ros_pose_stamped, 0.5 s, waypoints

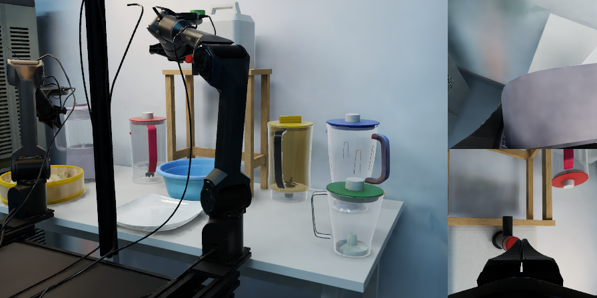R 307 9 436, 87 35 -34, -37 93 0, 0. L 377 611 203, 65 16 -74, 32 -94 7, 16. Camera -817 -725 421, 87 46 -18, 47 -88 -1
right_pose: {position: {x: 0.3068, y: 0.0094, z: 0.4364}, orientation: {x: -0.155, y: 0.804, z: 0.110, w: 0.563}}
right_gripper: {position: 0.0000}
left_pose: {position: {x: 0.3772, y: 0.6108, z: 0.2029}, orientation: {x: -0.918, y: -0.164, z: -0.360, w: 0.025}}
left_gripper: {position: 0.0165}

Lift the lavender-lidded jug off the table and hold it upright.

right_pose: {position: {x: 0.3068, y: 0.0095, z: 0.4365}, orientation: {x: -0.155, y: 0.804, z: 0.110, w: 0.563}}
left_pose: {position: {x: 0.3810, y: 0.6059, z: 0.2321}, orientation: {x: -0.903, y: -0.184, z: -0.388, w: 0.007}}
left_gripper: {position: 0.0000}
